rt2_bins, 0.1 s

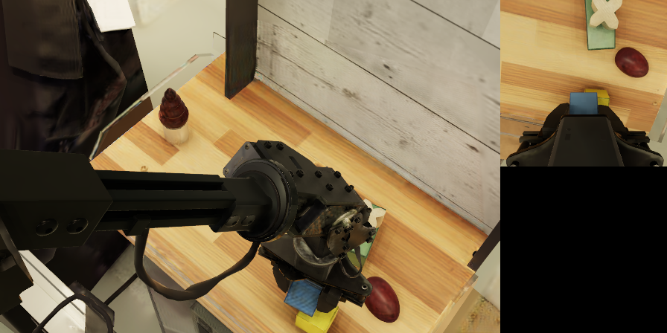R 221 -62 60, 0 1 -100, 21 -98 -1, 29. Camera 32 -161 587, 40 35 -84, 66 -75 0

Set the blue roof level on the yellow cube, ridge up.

0 128 125 128 128 128 127 255
